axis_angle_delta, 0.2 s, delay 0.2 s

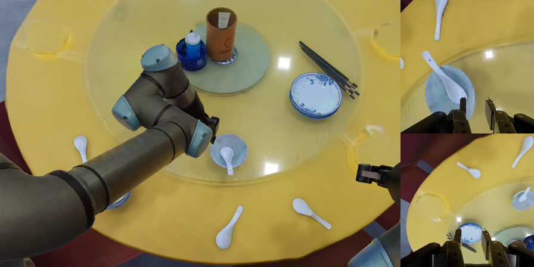R 380 -302 421, 50 2 -87, -3 100 0, 30. L 548 40 111, -9 -40 -91, 17 90 -41, 29. Camera 84 -37 1003, 47 10 -88, 21 -98 0

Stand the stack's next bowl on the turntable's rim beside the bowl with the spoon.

right gripper: 3.0
left position: -2.1 8.5 0.7; rotation: 0.23 -0.13 0.97 2.4; gripper: 3.0
